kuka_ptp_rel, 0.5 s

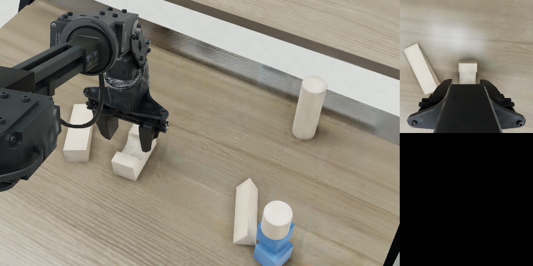R joints 18 21 7 2 61 8, 333 120 54, -1 0 -100, 19 -98 0, 45. Camera 33 -166 573, 52 33 -79, 53 -85 0

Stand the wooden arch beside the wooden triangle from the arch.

PTP_REL {A1 0.03, A2 -0.90, A3 -1.13, A4 0.00, A5 2.22, A6 0.09}
GRIP(45.5)
